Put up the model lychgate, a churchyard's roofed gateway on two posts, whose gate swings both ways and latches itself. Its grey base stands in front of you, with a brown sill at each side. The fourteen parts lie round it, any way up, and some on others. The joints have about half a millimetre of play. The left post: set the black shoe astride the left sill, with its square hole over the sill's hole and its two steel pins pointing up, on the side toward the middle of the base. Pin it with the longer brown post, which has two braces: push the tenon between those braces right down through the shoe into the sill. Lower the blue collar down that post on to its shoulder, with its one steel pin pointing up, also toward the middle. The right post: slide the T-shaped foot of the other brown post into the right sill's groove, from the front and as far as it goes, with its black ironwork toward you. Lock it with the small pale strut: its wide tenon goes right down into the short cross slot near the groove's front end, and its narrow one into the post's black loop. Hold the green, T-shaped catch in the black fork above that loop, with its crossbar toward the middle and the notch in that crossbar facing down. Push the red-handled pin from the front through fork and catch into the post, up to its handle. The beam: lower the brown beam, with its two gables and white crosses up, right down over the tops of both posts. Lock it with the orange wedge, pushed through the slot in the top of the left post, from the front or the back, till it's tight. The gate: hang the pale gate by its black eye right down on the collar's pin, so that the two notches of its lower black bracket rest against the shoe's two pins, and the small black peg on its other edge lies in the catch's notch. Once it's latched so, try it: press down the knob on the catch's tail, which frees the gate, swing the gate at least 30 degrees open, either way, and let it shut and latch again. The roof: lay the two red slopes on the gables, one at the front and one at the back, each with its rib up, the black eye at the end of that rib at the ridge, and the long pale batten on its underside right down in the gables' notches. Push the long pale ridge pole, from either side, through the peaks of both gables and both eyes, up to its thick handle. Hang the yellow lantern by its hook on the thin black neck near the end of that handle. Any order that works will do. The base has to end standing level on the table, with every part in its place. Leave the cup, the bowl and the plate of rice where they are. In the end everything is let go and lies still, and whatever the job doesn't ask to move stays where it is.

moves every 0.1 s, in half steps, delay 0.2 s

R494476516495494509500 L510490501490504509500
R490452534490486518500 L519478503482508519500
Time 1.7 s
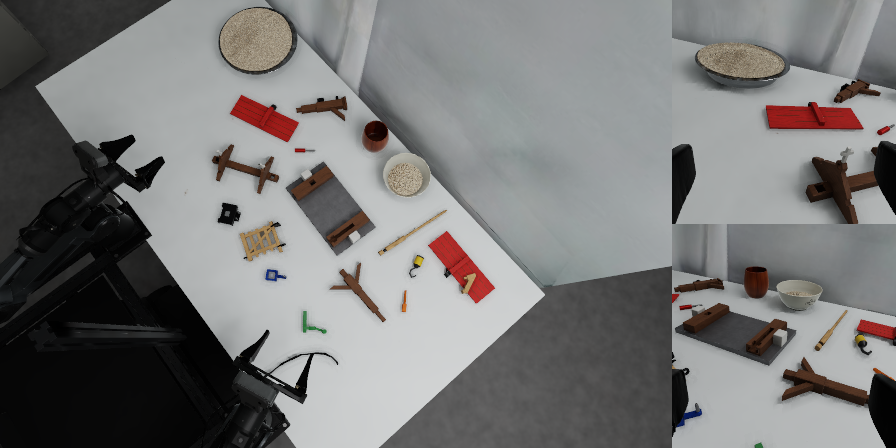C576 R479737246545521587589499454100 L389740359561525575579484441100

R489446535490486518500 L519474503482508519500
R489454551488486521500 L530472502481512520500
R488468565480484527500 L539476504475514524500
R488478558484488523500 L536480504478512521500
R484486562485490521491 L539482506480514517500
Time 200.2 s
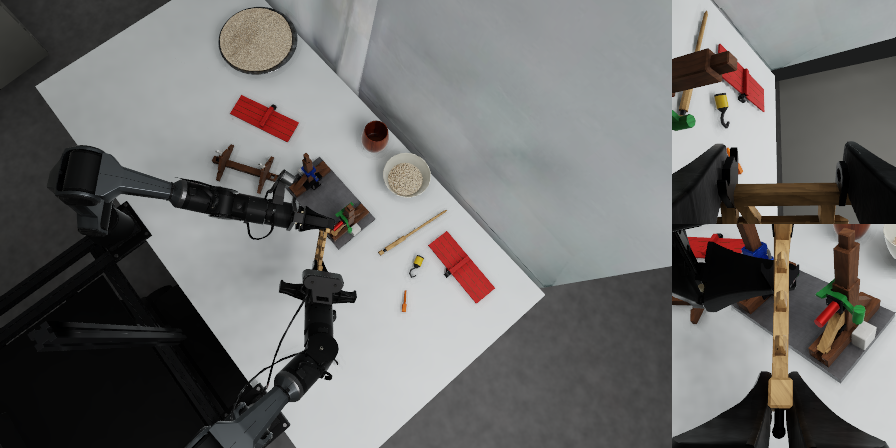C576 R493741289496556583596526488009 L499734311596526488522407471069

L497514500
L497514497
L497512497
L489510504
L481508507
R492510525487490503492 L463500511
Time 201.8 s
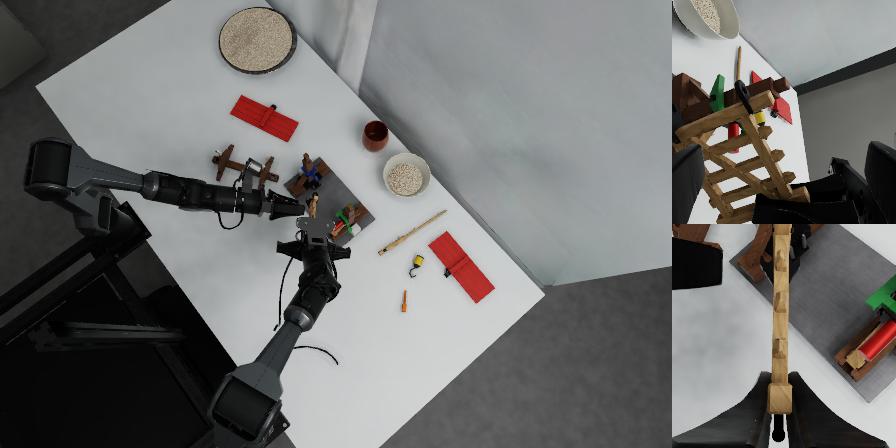C576 R488752309487580558598520494009 L481738323596527497523412458091

R511522561497504479492 L475538565527486502500
R511520553501504483492 L477542559526488503500
R510518547504504483492 L478544555523488504500
R508512540504502485492 L481538544519490505500
R508500530506502489492 L485532537515492504500
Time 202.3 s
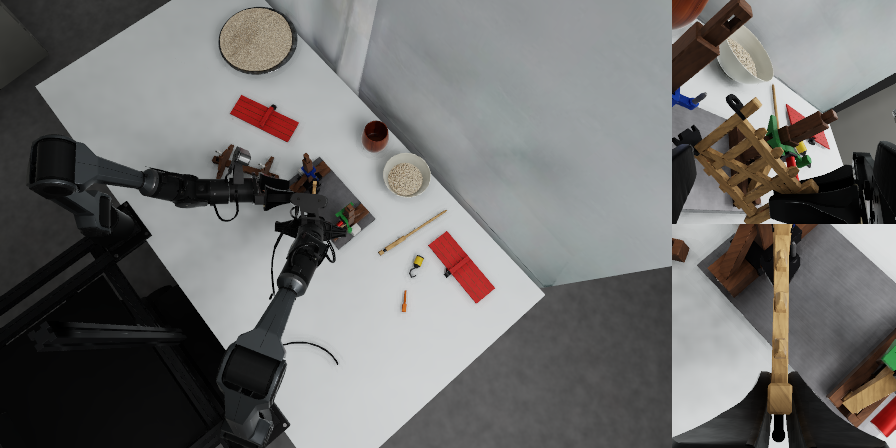C576 R488760320498586551599508492009 L476744335596526509526422444099

R511492522506500492492 L486530533512492505500
R512486517508500494492 L487530528510494503500
R512486517508500494492 L487528525509494505500
R510486516507500495492 L488526521509494505500
R510486516507500495492 L488524521507494504500
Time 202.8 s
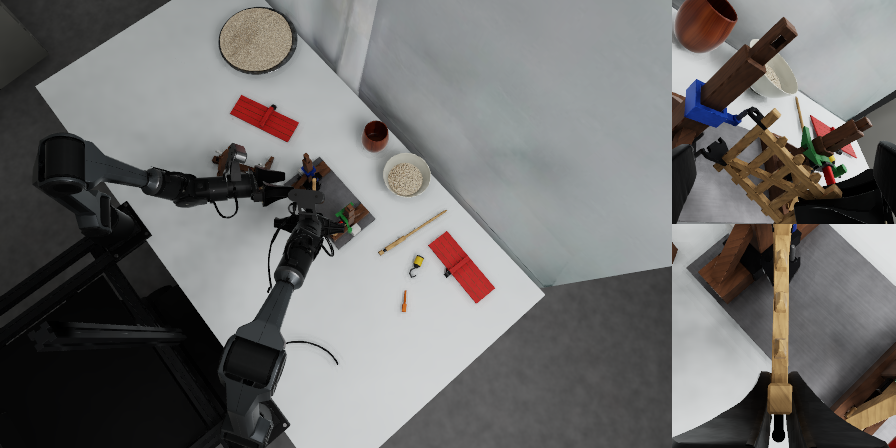C576 R488762323501586550600504491009 L473748340595526516530427438099

R508488512505500497492 L488524521507494504500
R506494508 L489524519506496505500
R503498503 L492520516505496504500
L493518512
L494516511
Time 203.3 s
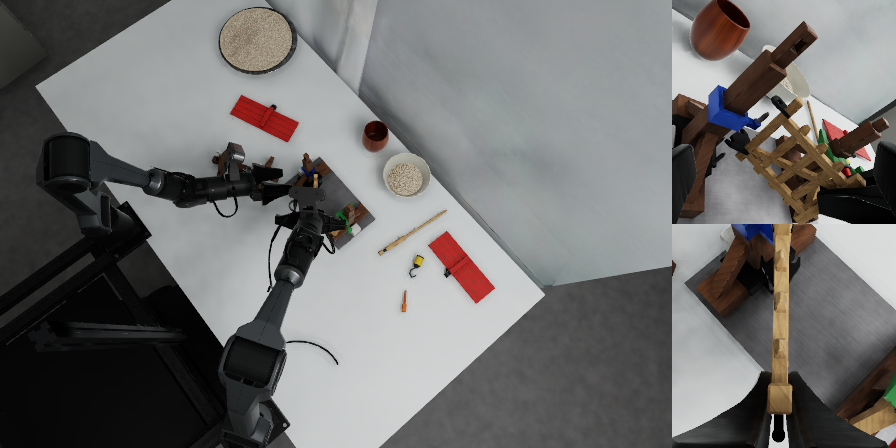C576 R489761325502585553600503491009 L472750342595526519532430435099

L495514509
L495514509
L495514509
L495512506
L497508503
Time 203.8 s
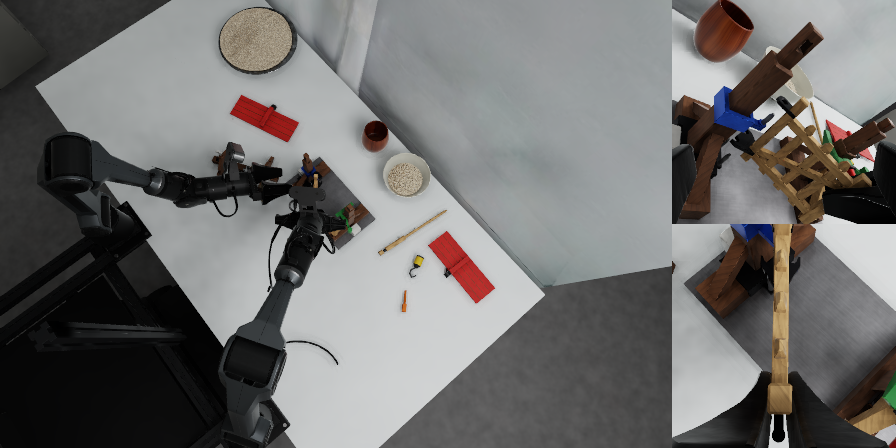C576 R489761325502585553600503491009 L472750343595526520532431435099

L499504502
hold
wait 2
R500504500492500501492
R498510499483500502492
R498510496483500502492
